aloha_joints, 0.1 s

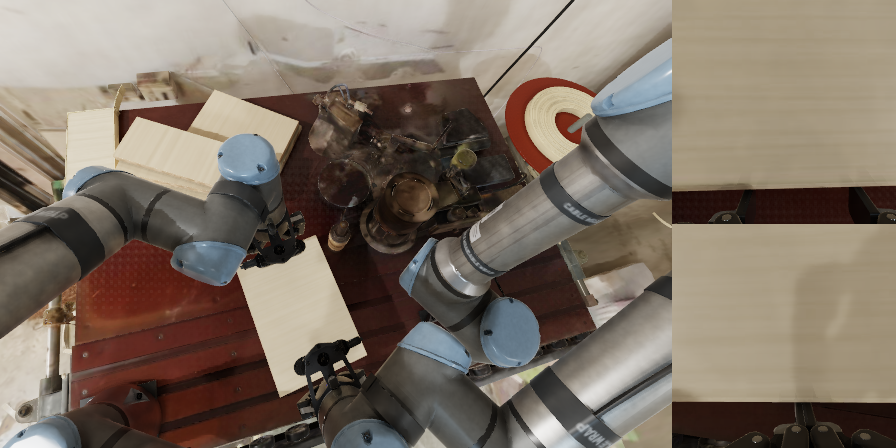R joints 33 -71 -141 -61 84 113, -13 -42 88, 12 2 -99, 17 -98 0, 0. L joints -122 -94 -122 -59 85 138, 275 10 83, -12 -2 -99, -17 98 0, 67. Camera 83 -1 748, 30 -19 -93, -24 -96 12
[-2.128, -1.644, -2.133, -1.024, 1.491, 2.406, 0.76, 0.573, -1.236, -2.463, -1.060, 1.460, 1.965, 0.00]

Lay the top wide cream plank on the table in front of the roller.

[-2.179, -1.668, -2.157, -0.986, 1.487, 2.399, 0.76, 0.619, -1.280, -2.480, -1.016, 1.458, 2.048, 0.00]
